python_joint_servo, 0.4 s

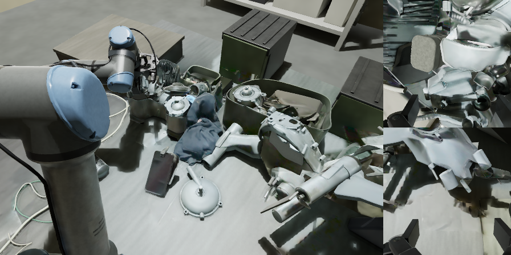R joints -71 -55 -112 -76 83 14, 379 -386 412, 47 2 -88, 4 -100 0, 88. L joints -53 -117 -93 -36 90 88, 663 670 149, 32 24 -92, -72 -56 -40, 88. Camera 136 0 822, 52 39 -76, 60 -80 1
right.servo_j([-1.244, -0.955, -1.959, -1.324, 1.447, 0.244])
right.gripper.move(0.088)
left.servo_j([-0.932, -2.035, -1.626, -0.636, 1.577, 1.537])
left.gripper.move(0.088)

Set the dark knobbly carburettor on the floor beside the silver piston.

left.servo_j([-0.931, -2.075, -1.619, -0.601, 1.576, 1.538])
